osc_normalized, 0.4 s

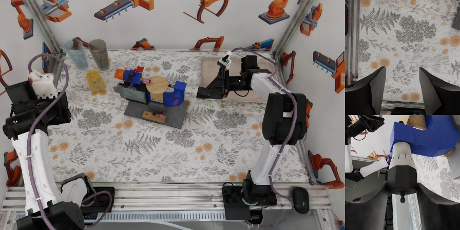R 351 -137 202, 4 99 -11, 30 -12 -95, 43. L 237 376 234, 71 6 -71, 9 -100 0, 51. Camera -172 7 954, 49 -2 -87, -1 -100 2

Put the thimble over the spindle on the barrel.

[0.000, 0.002, -0.003, 0.008, -0.004, -0.001, 1.00, 0.000, 0.000, 0.000, 0.000, 0.000, 0.000, -0.10]
